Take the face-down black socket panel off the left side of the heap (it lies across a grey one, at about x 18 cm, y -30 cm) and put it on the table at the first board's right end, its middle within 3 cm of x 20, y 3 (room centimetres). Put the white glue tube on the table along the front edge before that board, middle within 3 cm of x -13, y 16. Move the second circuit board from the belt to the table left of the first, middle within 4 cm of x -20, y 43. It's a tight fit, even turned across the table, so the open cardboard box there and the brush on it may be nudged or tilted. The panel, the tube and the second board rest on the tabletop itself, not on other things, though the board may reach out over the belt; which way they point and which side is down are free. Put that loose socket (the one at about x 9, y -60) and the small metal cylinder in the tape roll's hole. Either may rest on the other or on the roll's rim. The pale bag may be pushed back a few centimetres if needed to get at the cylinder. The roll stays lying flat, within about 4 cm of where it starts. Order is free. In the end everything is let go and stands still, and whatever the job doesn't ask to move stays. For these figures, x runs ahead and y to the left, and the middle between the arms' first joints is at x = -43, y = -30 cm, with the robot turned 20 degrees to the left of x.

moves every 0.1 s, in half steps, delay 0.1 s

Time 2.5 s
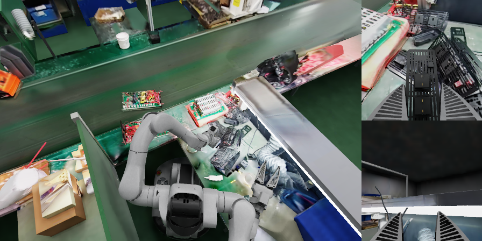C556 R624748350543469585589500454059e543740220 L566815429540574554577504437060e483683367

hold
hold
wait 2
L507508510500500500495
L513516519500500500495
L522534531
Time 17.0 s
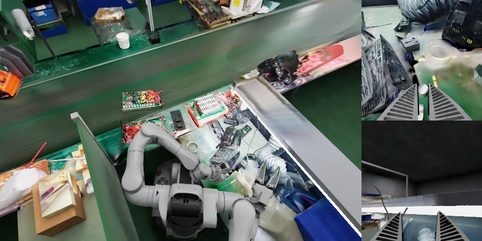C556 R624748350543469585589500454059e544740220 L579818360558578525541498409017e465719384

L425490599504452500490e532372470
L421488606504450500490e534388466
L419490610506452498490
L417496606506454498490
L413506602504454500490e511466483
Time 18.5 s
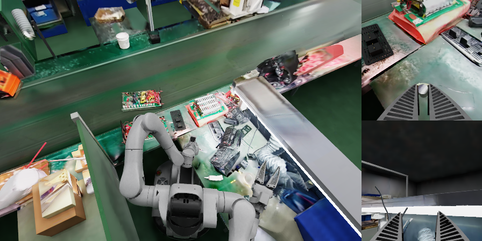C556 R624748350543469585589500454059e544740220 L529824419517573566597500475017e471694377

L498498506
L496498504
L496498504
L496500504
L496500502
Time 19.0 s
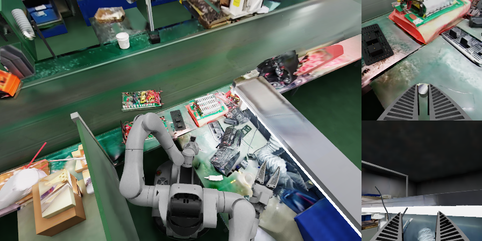C556 R624748350543469585589500454059e544740220 L529823419517573566597500475017e471693377

hold
hold
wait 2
L502520502
L504538506
L506544506500500500504
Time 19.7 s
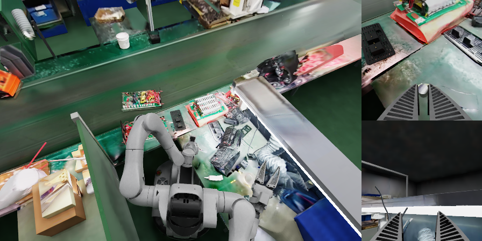C556 R624748350543469585589500454059e544740220 L528826420516573566597501476017e473694377

L510542505e545520491
L510532505e547508485
L510518505
L506508504500502498514
L502504500500500498507
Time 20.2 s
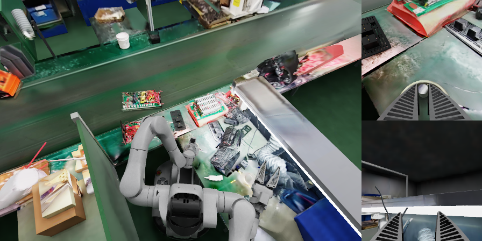C556 R624748350543469585589500454059e544740220 L529833422516573566597500476017e480699376

Le506498498
L498504496
L498504496
L498504496
L498504496
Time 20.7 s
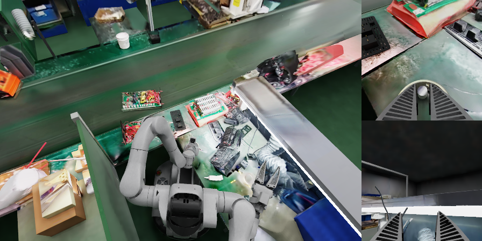C556 R624748350543469585589500454059e544740220 L529833422517573567597499477022e480698376

L498504496
L498504496
L498504496
L498504496
L498504496
L498504496
L498504496
L497486492
L495468488
L501444478498506502500
L504432468496512504500
L520446441490534507500
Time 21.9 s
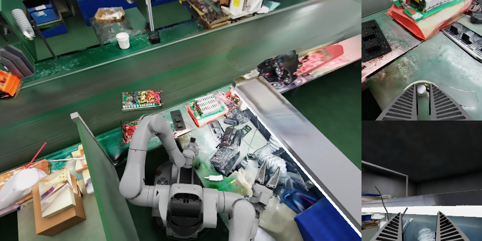C556 R624748350543469585589500454059e544740220 L529826418518574565597500474022e478691374

L535466419483552511500
L547478401481564515500e463414454
L555480394481570517500
L557488388483572521540
L555490392486572523540
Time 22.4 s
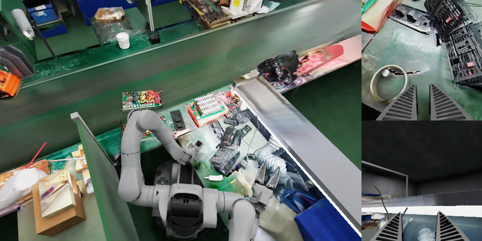C556 R624748350543469585589500454059e544740220 L540820394535586539572502431030e471672364

L555498388486572525526
L553502388488572527508
L545504401492564527500
L538508413494556524500
L526508442495540516500
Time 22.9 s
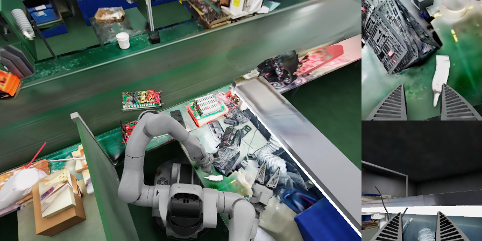C556 R624748350543469585589500454059e544740220 L555819366530595507520501402064e481667354

L514506465499524510500e520518507
L505504484500512506500e503514514
L500504494
hold
hold
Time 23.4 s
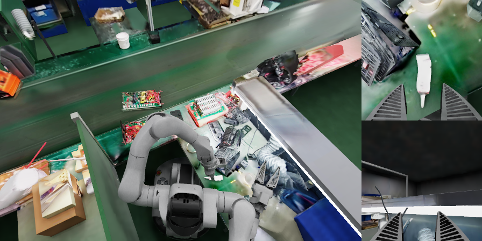C556 R624748350543469585589500454059e544740220 L558820359524597501505500400064e487669353

hold
L504512500500502500488
L508526499500502500488
L514550497500502500493
L518566497e519562543
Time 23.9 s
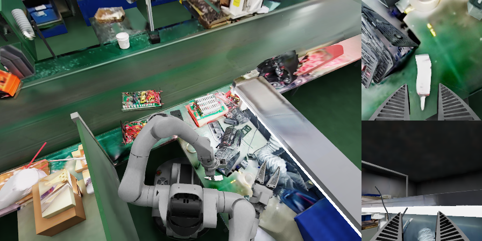C556 R624748350543469585589500454059e544740220 L559824359524597501504500400051e488672355

L516558495e509562547
L509546489
L508530493
L504522498e494532526
L504510500e490524523
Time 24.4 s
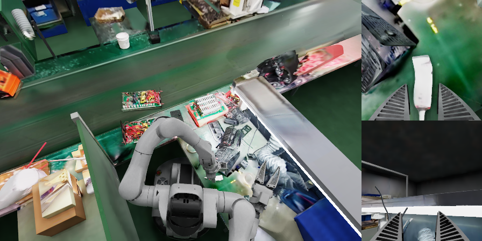C556 R624748350543469585589500454059e544740220 L562835359524597501503501400051e492682361

L500506498
hold
hold
hold
hold
L498500502500500500460
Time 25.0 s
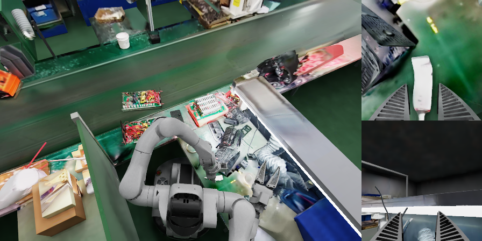C556 R624748350543469585589500454059e544740220 L562836358524597501503500400051e491685364

L498500500500500500460
L500500500500502500468
L500500498500502500474
L498500498500500500474
L500500498500500500474
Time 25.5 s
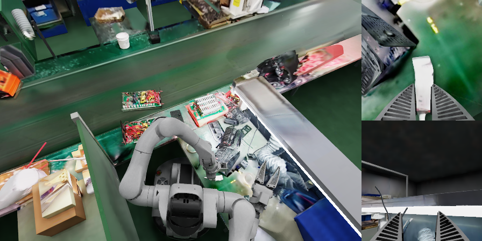C556 R624748350543469585589500454059e544740220 L562836359524597501502500400027e490685364

L498482500
L498464500
L484440505500504502490
L473426512500510504490e454456497
L442444530507528508490e444462504
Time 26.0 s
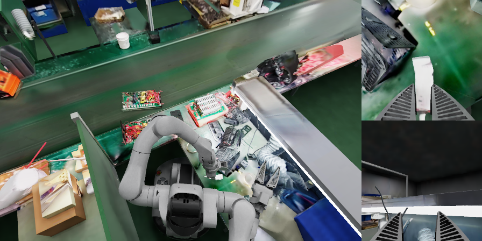C556 R624748350543469585589500454059e544740220 L560827359524597500500500400027e487680363

L413472544509544511490
L397488545509554515490
L393492547511556517490
L391494547511556517490
L391496547511556515490
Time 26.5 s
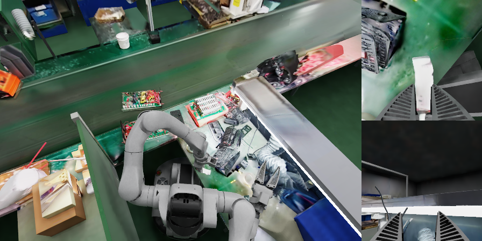C556 R624748350543469585589500454059e544740220 L538822369512599500457505410027e474673364

L393494545509558513490
L393492543509562515490
L393492543509564513490
L393492543507564514490
L393492541505564514490
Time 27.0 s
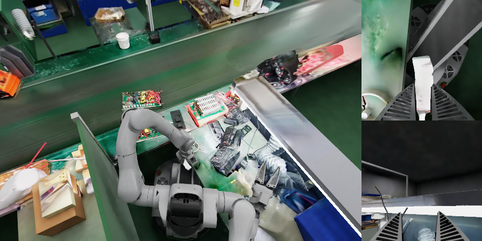C556 R624748350543469585589500454059e544740220 L509822383499600507415503447027e463666361

L395492543503566512490
L395494541501566512490
L397494541499566510490
L399496543495566508490
L399498543493564511490
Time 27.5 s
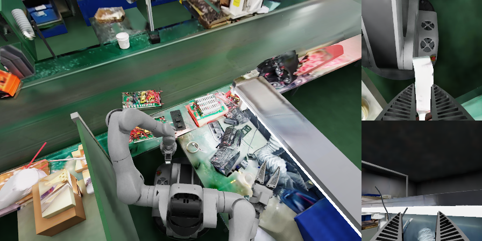C556 R624748350543469585589500454059e544740220 L480822395494599511400493504027e453663358

L405500541487562509490e447522518
L408500538483560509490e440532526
L412506530478554507490
L420508525476550508490
L425508523477546510490
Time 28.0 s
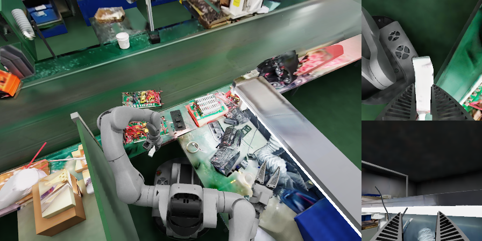C556 R624748350543469585589500454059e544740220 L457822406490599503419490558027e443669363

L431508521479544509490
L433512519478542507490e480540527
L433514519478540507490e488538525
L445534514484532507490
L459550515488526505490
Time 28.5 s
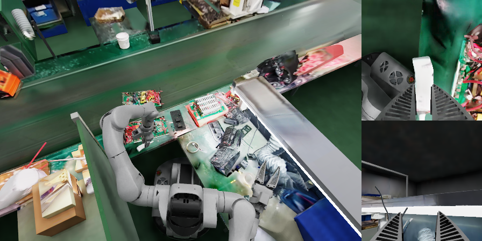C556 R624748350543469585589500454059e544740220 L440824412481598491448498586027e441678370

L479548509494516502490
L490540505498506502490
L496530502
L496524504
L498512504500502500520
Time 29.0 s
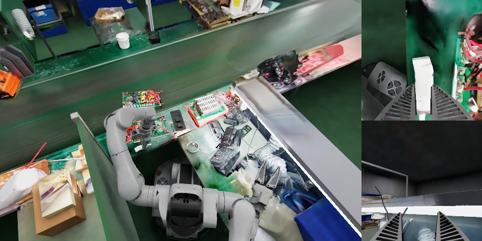C556 R624748350543469585589500454059e544740220 L435834414478597489456500590027e442685374

L500504502500502500520e490506503
L500500502500502500519e490504501
L498502498
hold
hold
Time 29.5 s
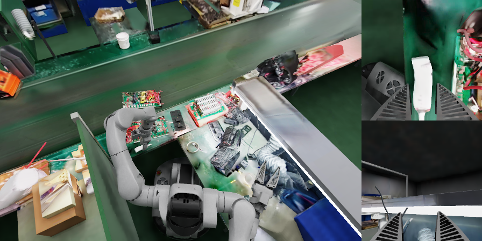C556 R624748350543469585589500454059e544740220 L435835415478597490458500591045e442686375

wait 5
L502484500
L506468502
L513432509
L517402513
L514398527502508504519
L509406540502514506519
